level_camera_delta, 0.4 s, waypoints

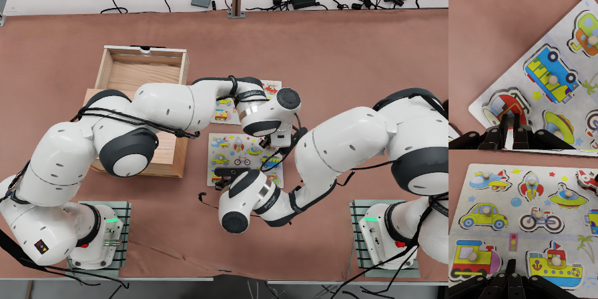R 11 1021 216, 0 86 52, 100 0 0, 0. L 161 1012 368, -1 100 0, -69 -1 -73, 12. Camera 1041, -2 95 31, 100 2 0

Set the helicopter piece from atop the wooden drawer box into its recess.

R501517496497502501500 L501505500501499499488
